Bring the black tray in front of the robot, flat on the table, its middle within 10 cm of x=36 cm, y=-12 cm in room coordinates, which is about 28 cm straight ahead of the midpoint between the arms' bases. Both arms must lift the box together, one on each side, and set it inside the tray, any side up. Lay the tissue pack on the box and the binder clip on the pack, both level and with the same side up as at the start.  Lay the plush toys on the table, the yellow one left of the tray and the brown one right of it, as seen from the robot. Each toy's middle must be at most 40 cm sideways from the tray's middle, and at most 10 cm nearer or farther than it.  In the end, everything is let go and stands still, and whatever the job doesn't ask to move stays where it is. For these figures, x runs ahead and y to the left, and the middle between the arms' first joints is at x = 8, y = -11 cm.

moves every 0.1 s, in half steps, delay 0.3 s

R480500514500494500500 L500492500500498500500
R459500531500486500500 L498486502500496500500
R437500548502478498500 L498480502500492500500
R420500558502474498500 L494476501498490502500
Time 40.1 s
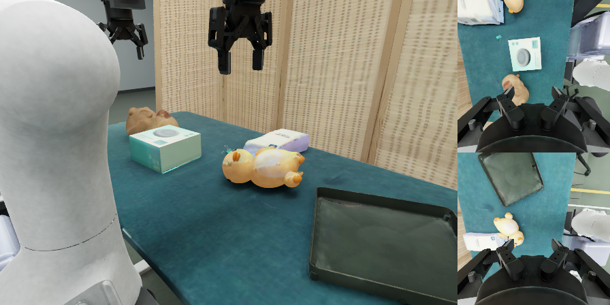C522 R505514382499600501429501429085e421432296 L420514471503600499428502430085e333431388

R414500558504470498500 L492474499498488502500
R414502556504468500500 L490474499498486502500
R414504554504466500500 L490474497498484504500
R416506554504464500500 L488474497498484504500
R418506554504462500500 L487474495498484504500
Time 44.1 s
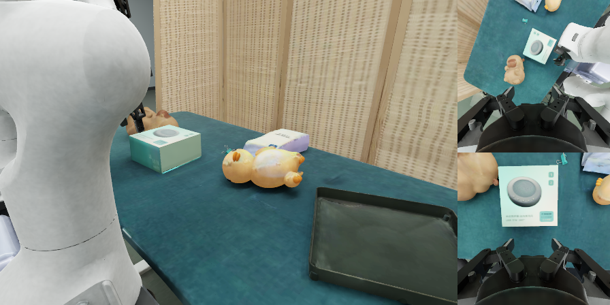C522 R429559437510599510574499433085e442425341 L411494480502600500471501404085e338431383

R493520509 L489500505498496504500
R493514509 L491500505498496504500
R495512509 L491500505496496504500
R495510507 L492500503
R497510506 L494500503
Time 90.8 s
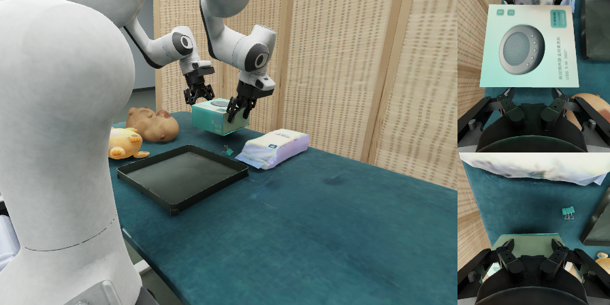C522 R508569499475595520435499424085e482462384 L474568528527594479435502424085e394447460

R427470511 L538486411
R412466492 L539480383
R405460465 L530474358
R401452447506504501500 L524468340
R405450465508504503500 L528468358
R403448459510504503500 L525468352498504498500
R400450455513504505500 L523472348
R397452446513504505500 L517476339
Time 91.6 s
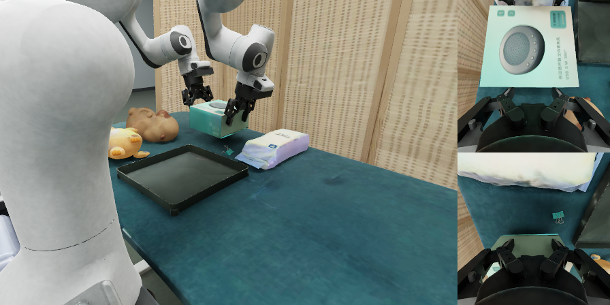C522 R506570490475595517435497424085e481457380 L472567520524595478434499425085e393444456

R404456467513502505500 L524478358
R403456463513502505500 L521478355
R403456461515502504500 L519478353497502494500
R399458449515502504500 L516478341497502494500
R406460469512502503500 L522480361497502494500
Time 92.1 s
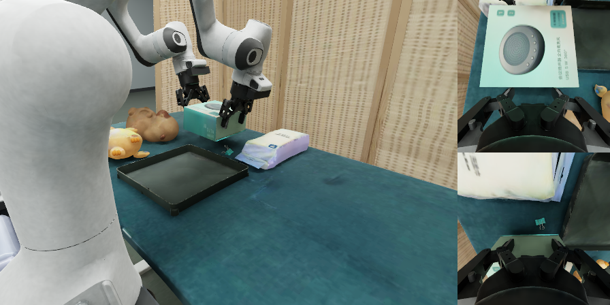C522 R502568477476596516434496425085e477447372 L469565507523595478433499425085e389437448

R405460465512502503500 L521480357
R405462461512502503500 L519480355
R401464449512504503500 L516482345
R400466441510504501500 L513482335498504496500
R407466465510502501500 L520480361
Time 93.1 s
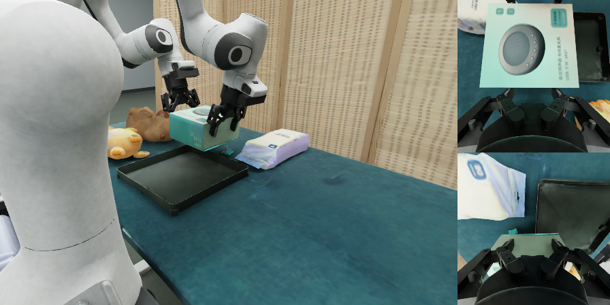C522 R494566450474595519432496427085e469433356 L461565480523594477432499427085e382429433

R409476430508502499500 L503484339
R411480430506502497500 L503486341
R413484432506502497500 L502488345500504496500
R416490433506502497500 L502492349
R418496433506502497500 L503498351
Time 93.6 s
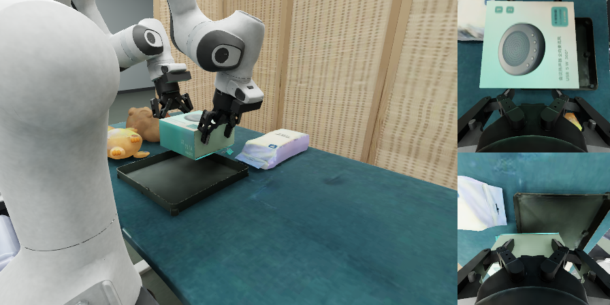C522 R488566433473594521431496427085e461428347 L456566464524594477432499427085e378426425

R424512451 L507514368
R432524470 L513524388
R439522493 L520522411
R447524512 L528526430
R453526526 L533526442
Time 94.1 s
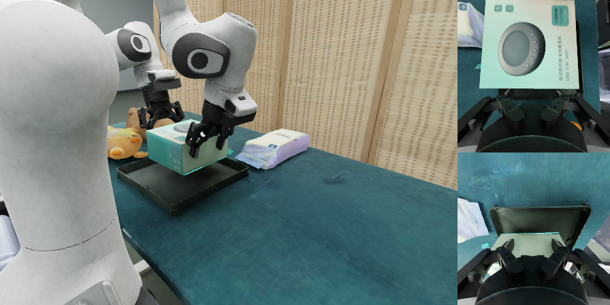C522 R483570416474594522431498428085e454425340 L451570447524594477431500428085e375425418

R455526531 L536528447
R455526531 L538524449
R460520535 L543518453496502498500
R462516537 L545514454496502498500
R464514538 L547510456496502496500
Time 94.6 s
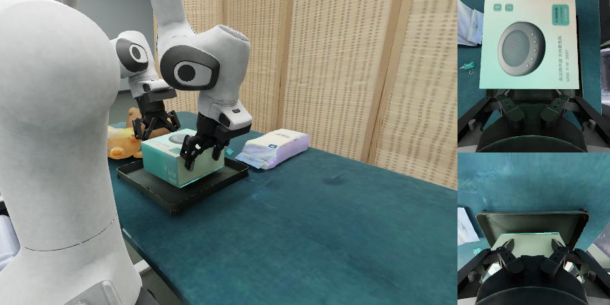C522 R481576412475594522431499428085e456426343 L449576443524595478431501428085e379426420

R464514538 L547510456496502496500
R464514538 L545510456496502496500
R462508539 L545504456496502496500
R460502539 L543500457496502496500
R462500539 L543500457
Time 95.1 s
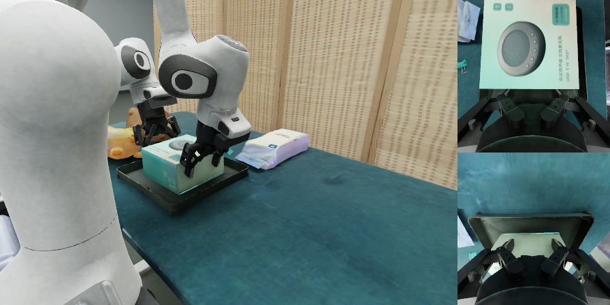C522 R480580412476594522430499428085e459427346 L448581443523595478431500428085e384427423

R462500539 L543500457
R462500539 L543500457
R462500539 L543498459
R462500539 L543498459
R462500539 L543498459
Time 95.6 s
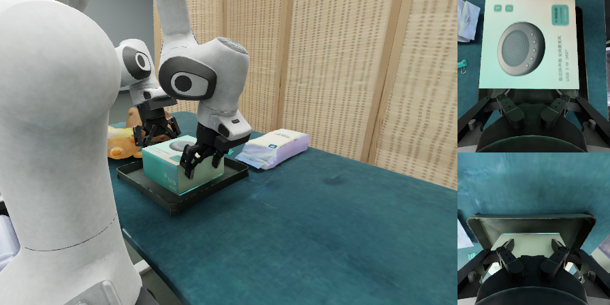C522 R480581412476594523431499428085e460428347 L449581443524595478431500427085e384427423

R478500523 L527498475
R497498506 L509496491
R513496488 L493494507
R531492472 L475490523
R529464472 L477460523
R525436473 L478432521
R517410474498500496500 L479410527504498500500
R511392473495502495500 L475398529506492501500
R508388465495502493500 L467414530506490501500
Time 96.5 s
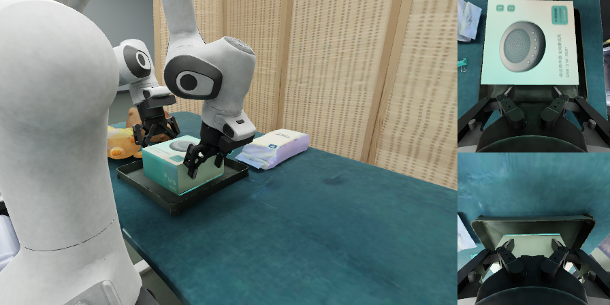C522 R483579411474593524431499428085e459427345 L448580444524594474430498428085e382427423

R509390455493504491500 L461432531506490503500
R516398446491504489500 L460454533504490504500
R522402443491504489500 L460466535505490505500
R527408440491506489500 L462476539505490505500
R533412440491506489500 L464478540505490505500
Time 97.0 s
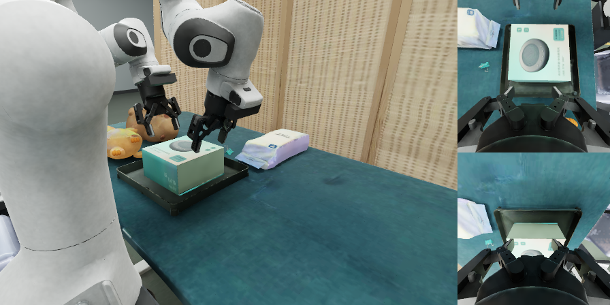C522 R485561414473593524432499427085e447424333 L449565450527593476432500427085e371424415

R541416441489506489500 L469480542504490504500
R548418442489506491500 L473482543502490504500
R556426441489506491500 L477482545502490504500
R561432440489506491500 L479484547502488504500
R567440438489506491500 L482486548502488504500
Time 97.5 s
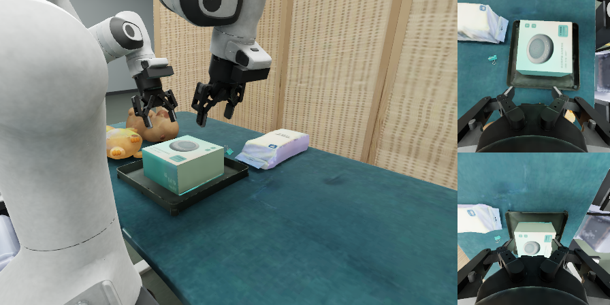C522 R490543409477595521432500427085e434424321 L446561457528594478436501424085e367423413

R571448437489506491500 L482488548502490504500
R575456435489506491500 L481490546502490504500
R577462435489504491500 L484494548502490504500
R579470434489504491500 L484498548500488504500
R581476434489502493500 L484502548500488504500
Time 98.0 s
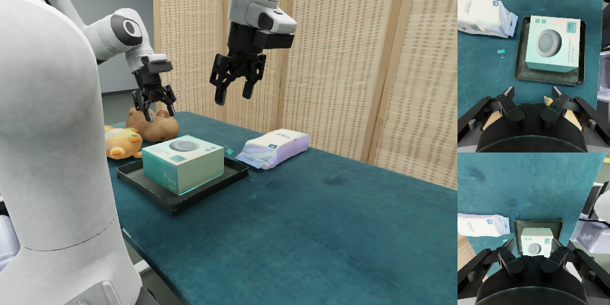C522 R502530402482597518431500428085e429425317 L444559466529594481440502420085e367423414

R583484436489500493500 L484504550500490504500
R585490438487500493500 L484506550500490504500
R587498437487500495500 L486506550500490504500
R588502439487498495500 L486506550500490504500
R590506439489498495500 L486506550501490506500
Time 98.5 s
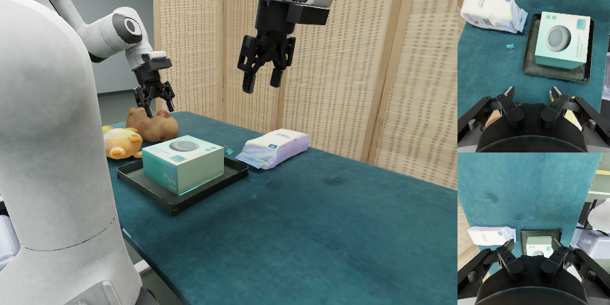C522 R517523393487598515429501429085e431425318 L443557474531594483445503417085e367423416

R590508439489498495500 L486506552501490506500
R590510439489498495500 L486506552500490504500
R592510441489498495500 L486506552500490504500
R592510441489500495500 L486508550500490504500
R594510443489500493500 L486508550500492504500
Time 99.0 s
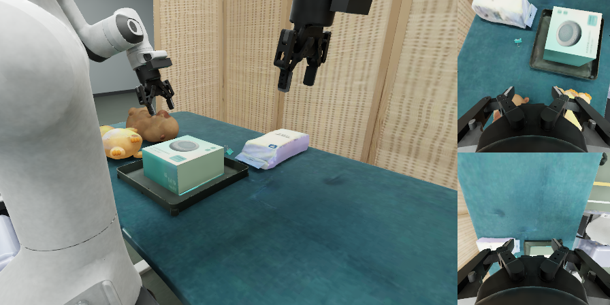C522 R533522384491599511429501430085e438423321 L442557483532594485449504414085e369424420

R594512443489498493500 L486508550500492504500
R594512443489498493500 L486506552500492504500
R594512445491498493500 L486506552500492504500
R596510444491498493500 L486506552500492504500
R596510444491498493500 L486506550500492504500
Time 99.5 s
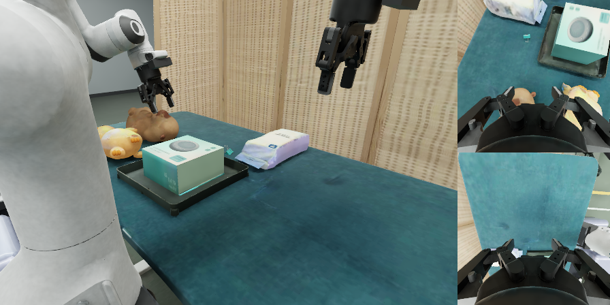C522 R549522375493600507429500430085e447423324 L441557491533593487454504411085e370424424

R598510444491498493500 L486508550500494504500
R572510459493498493500 L486508536500496504500
R568510462493498495500 L488508534498496504500
R562510465493498495500 L487506530
R560508463493498493500 L487506530500496504500
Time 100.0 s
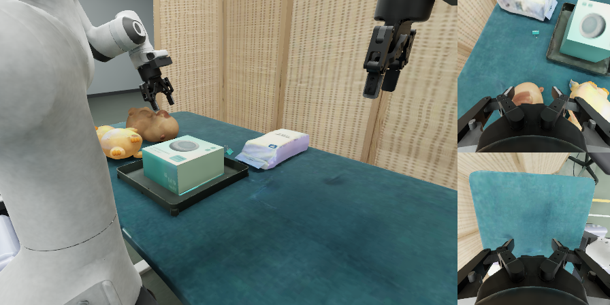C522 R565522366496600504428500430085e458424327 L440557500534593489458505410085e372425429

R547508468493498495500 L489504523
R541508469493498495500 L488506520
R537506473493498495500 L488506518
R535506474493498495500 L488506518
R531506474494498497500 L488506518
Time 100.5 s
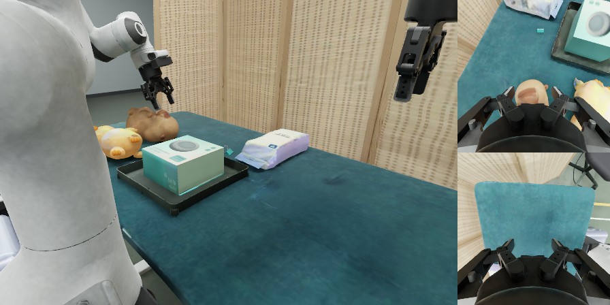C522 R574522362497600503428500430085e464425328 L439557505535593490460505409085e373426431

R529506474496498496500 L488504516
R527506473496498496500 L488504516
R525506473496498496500 L487504514
R525506475494498497500 L487504514
R520506478494498497500 L487506512
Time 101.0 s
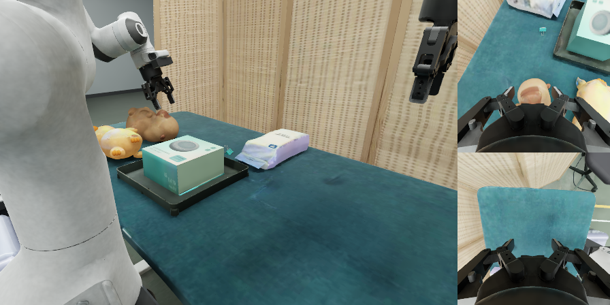C522 R579522360498600502428500430085e468426329 L439558507535593490460505408085e373426433

R514506482496498496500 L487506508
R508504483 L489506505
R506504483 L488506503
R504504483 L488504503
R504504483 L488504503
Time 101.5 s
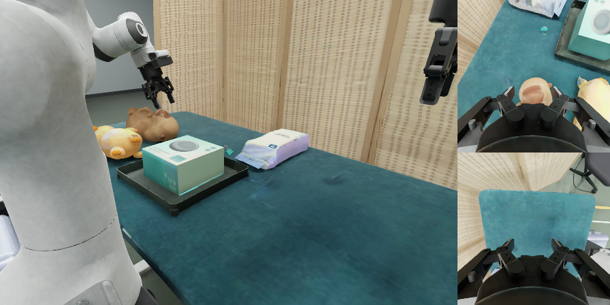C522 R581523358498600502428500430085e470426329 L439558508535593490460505408085e374427433

R504504485 L490504503
R503504490 L494502503
R502504496
R500504500
R498504500
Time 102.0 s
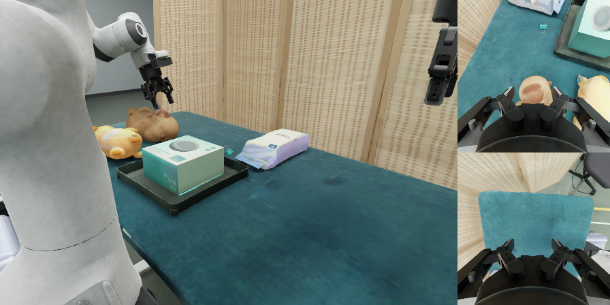C522 R582523357499600500429499430085e470426329 L438558509533594490459505409085e374427434

R498504500
R496502500
hold
hold
hold
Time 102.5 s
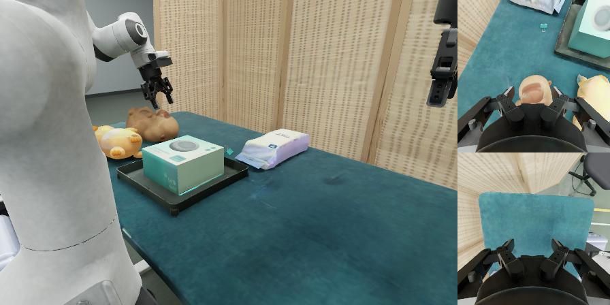C522 R582523356500600500429500430085e470426329 L437558509533594490460505408085e374427434

hold
hold
hold
hold
hold
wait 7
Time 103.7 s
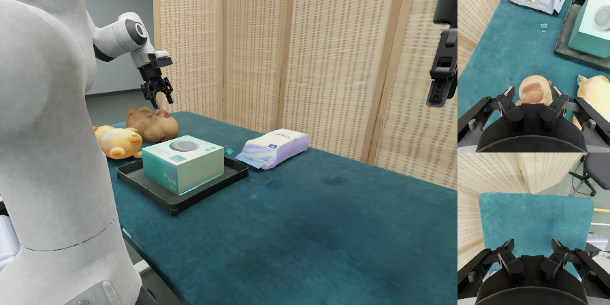C522 R582523356500600500429500430085e470426329 L437558509533594490460505408085e374427434

hold
L500524500
L500548500
L500570500
L502584504
L505578505
L505566507
L505552511
L503546508
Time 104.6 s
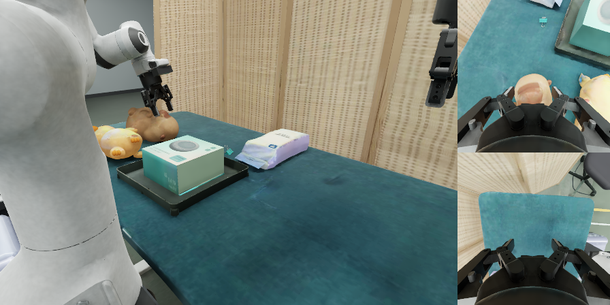C522 R582523356500600500429500430085e470426329 L437567508532594488460502408085e376429439

L500546504
L498548504
L496546504
L496546504
L495546505
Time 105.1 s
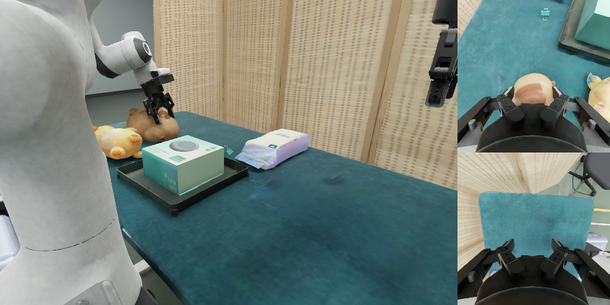C522 R582523356500600500429500430085e470426329 L438574509533594489460503408085e380432444

L495550505
L495550505
L495550505
L495550505504500502460
L493550505504500504460
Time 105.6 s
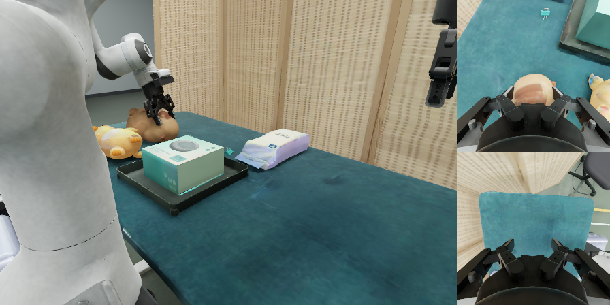C522 R582523356500600500429500430085e470426329 L438575508534593489461503408085e380432445

L490548503504500504460e518520530
L490550503504500504460
L490550503504500504460
L490552501504500504460
L490526501
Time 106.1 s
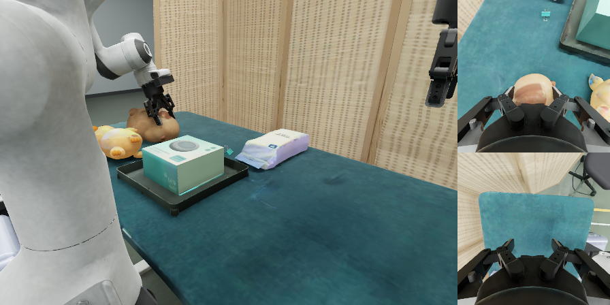C522 R582523356500600500429500430085e470426329 L438574509534593489461504408083e380432444

L490502501
L490476501
L490448501
L490424501502500502460
L492402497502498500460
L492418497502498500460
L491440495
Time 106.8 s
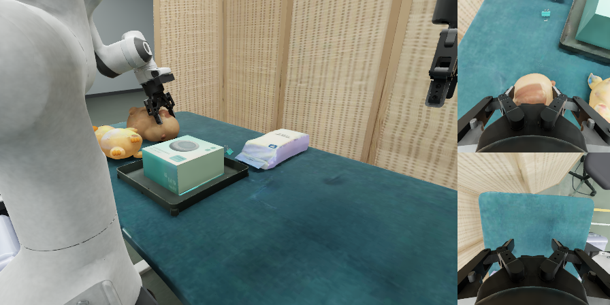C522 R582523356500600500429500430085e470426329 L438572509533594489460503408081e379431443

L489468491
L487486489
L487494489
L487494489
L489492491
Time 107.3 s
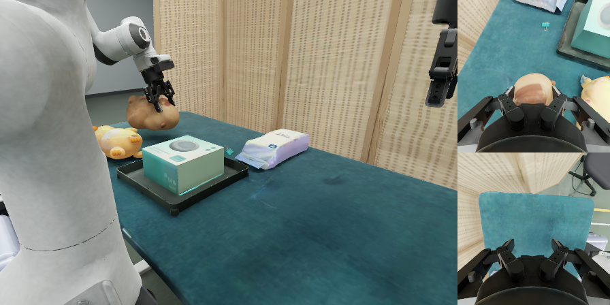C522 R582523356500600500429500430085e470426329 L439561510533594490460504408081e375428437

L491490493
L496490496
L498494498
hold
hold
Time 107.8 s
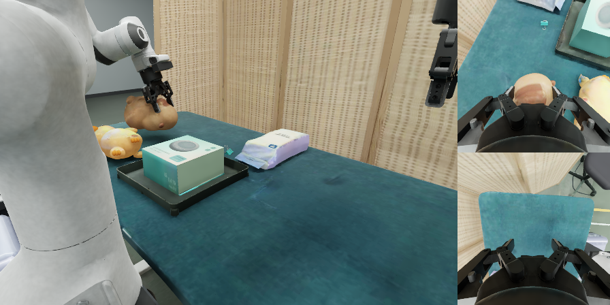C522 R582523356500600500429500430085e470426329 L437561509532594490461504408081e375428436

hold
L500504502
L502502502
L502502502
L502502502
L500502504
L500502504
L500502504
L500502504
L500502504
L500502504
L502502502
L502502502
L514468486500496500490
L529432470500490500490
L546400448500486498490
L560378427500484498490
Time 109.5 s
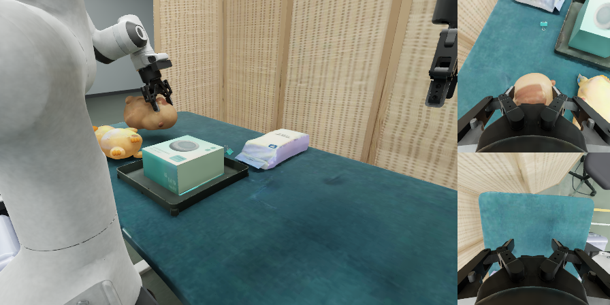C522 R582523356500600500429500430085e470426329 L437560509532594490461504408081e374427434

L558390413500484498490
L549414406500484498490
L539440407500484500490
L537464407500484500490
L540476411500482502490
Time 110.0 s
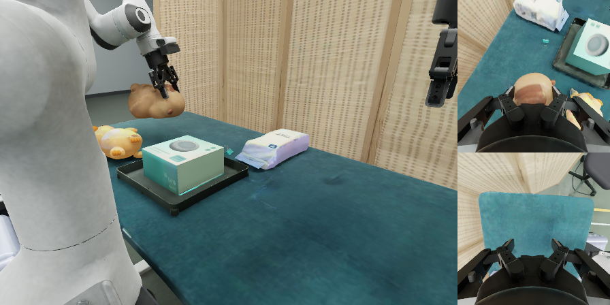C522 R582523356500600500429500430085e470426329 L448545502534594494470505405081e370424424

L542484414502482500490
L545488418502482500490
L545492420502482500490
L545494420504480500490
L547496422504480500490
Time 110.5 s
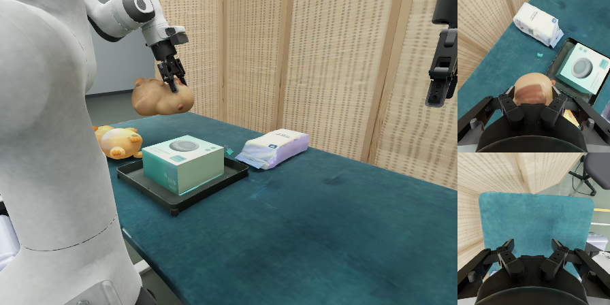C522 R582523356500600500429500430085e470426329 L459539486534594496480503402081e367423415

L547496422504480500490
L547496422504480500490
L545496424504478500490
L548496426504478500490
L548498426502478500490
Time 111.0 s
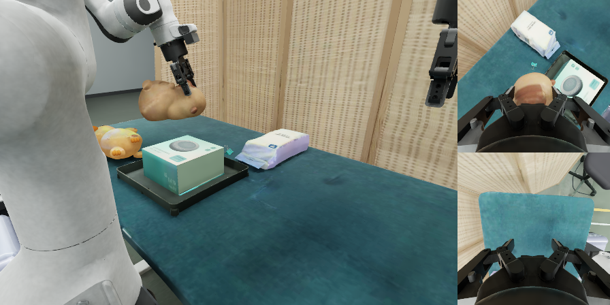C522 R582523356500600500429500430085e470426329 L470538471534594500491503400080e368423411

L550498428502478500490
L552500429502478500490
L557500433502478500490
L561500436500478498490
L565500438498478498490
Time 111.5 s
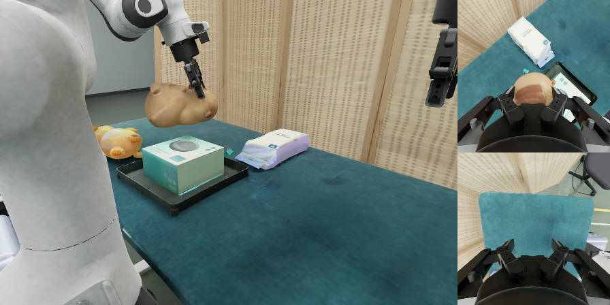C522 R582523356500600500429500430085e470426329 L480538456533594505504504400080e369424407

L569502438498478498490
L571502437498478498490
L573502435498480498490
L573502433496480498490
L570502431494480499490
